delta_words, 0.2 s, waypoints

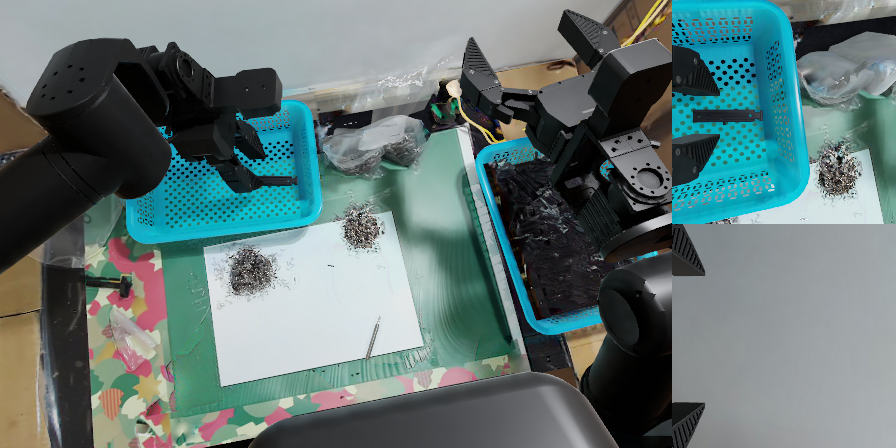R 198 500 372, -28 26 92, 95 -2 30, 108. L -122 711 279, 26 97 0, -2 1 -100, 37. Camera 773, 0 97 26, 100 0 0

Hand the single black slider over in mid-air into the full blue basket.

L left 2 down 15 tipaway 0 close 1
